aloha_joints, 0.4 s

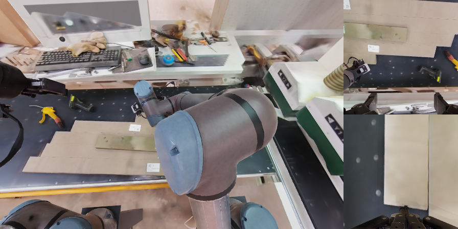R joints 113 -57 105 -155 -100 -62, 584 61 23, 34 -3 -94, -93 9 -34, 0. L joints 71 -126 112 -103 -82 -14, 377 328 420, 47 -2 -88, 4 100 0, 88. Camera 74 -8 762, 52 -5 -85, -6 -100 2
[1.240, -2.192, 1.963, -1.799, -1.438, -0.253, 1.00, 1.970, -0.993, 1.826, -2.706, -1.742, -1.085, 0.00]

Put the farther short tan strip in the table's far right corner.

[1.240, -2.192, 1.963, -1.799, -1.438, -0.253, 1.00, 1.917, -1.030, 1.893, -2.746, -1.726, -1.136, 0.00]
